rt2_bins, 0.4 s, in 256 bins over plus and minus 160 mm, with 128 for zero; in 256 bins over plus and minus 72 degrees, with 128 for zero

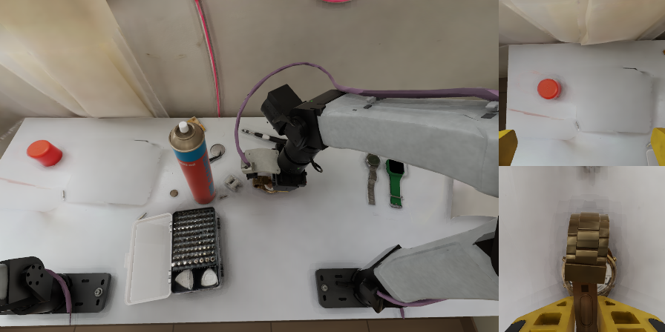R 226 -145 39, -1 17 -99, 100 -1 -1, 14. L 279 352 306, 46 0 -89, -2 -100 0, 94. Camera 10 -69 541, 45 -1 -89, -2 -100 1

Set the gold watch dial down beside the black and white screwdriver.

0 128 128 127 128 128 128 160 128 128 128 128 128 128 0
